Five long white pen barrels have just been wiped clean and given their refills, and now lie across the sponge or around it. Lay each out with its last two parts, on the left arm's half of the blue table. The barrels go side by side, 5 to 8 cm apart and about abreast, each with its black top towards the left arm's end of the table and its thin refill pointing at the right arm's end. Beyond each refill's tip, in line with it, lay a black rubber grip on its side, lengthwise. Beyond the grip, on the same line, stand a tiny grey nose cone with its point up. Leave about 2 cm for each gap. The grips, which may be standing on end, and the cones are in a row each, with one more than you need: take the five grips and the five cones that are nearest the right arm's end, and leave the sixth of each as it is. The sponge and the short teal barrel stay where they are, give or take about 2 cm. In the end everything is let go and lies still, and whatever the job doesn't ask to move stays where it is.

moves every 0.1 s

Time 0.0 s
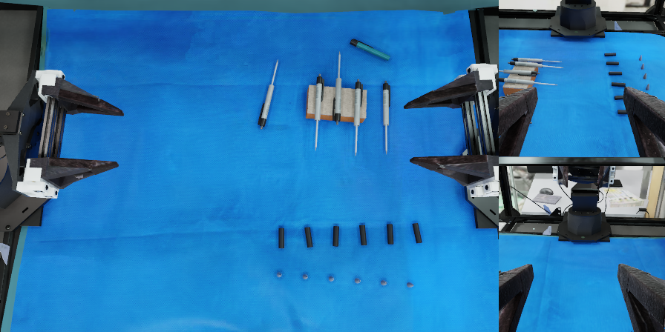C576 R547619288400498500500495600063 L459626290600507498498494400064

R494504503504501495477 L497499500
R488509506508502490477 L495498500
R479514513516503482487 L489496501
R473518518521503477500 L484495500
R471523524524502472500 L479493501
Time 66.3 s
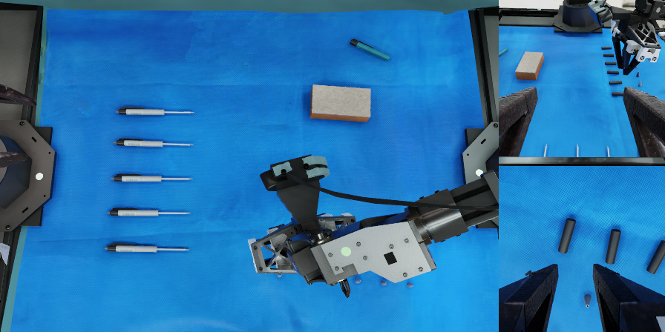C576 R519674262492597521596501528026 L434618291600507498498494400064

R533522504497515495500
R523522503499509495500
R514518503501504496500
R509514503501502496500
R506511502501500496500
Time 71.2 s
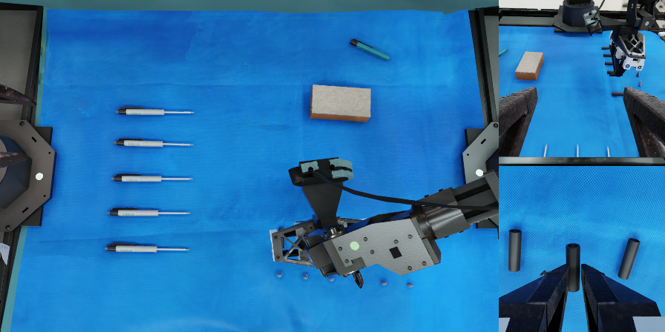C576 R528684263500598519599498514008 L434618291600507498498494400064

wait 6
R497495504500497500492
R494489508500494500492
R484486521500486500492
R475486533501479500492
R469489544501474500492
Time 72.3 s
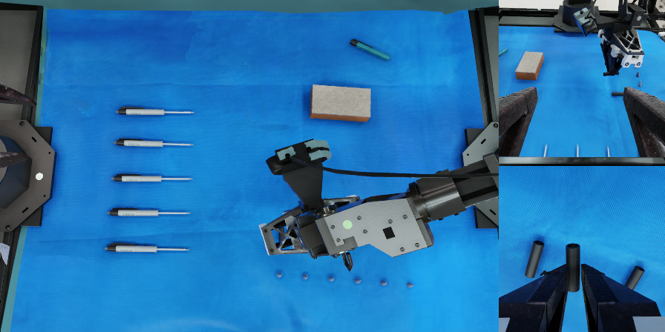C576 R522680270496598518593497536008 L434618291600507498498494400064

R465491549501472501492
R465496549501471501492
R465501548501470500492
R465505547500470499492
R464508548500470499492
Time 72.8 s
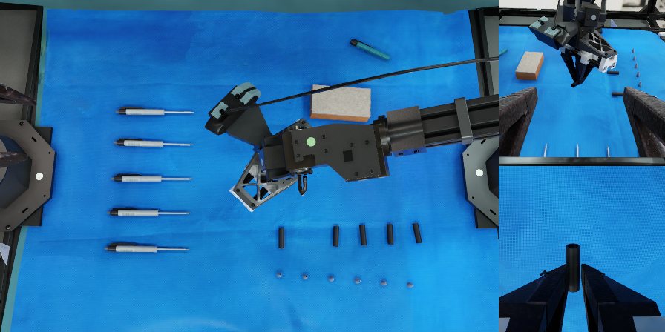C576 R507676292487598514563498577008 L434618291600507498498494400064

R463509549500470500492
R464511548500470500492
R464514547500471500492
R465516546500471499492
R469519540500475499492
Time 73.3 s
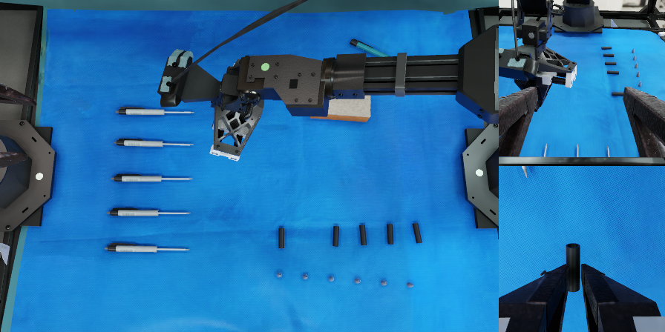C576 R493679312482598508522497598008 L434618291600507498498494400064

R473522534499479499492
R482524523499486500492
R488523513499492500492
R493520505499496500492
R496517501
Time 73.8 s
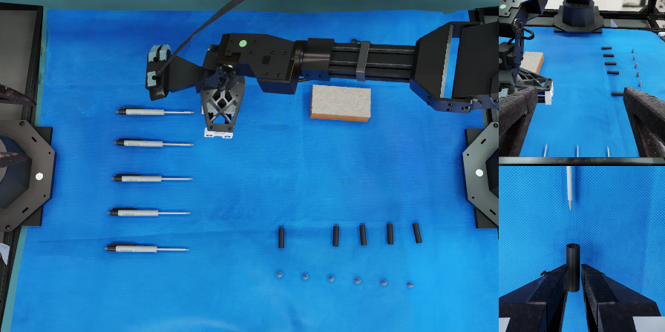C576 R486688322482598503500497600008 L434618291600507498498494400064

R497511499
R498507499
R499505499
R499504500
R499504499
R499504499
R499503499500501500520
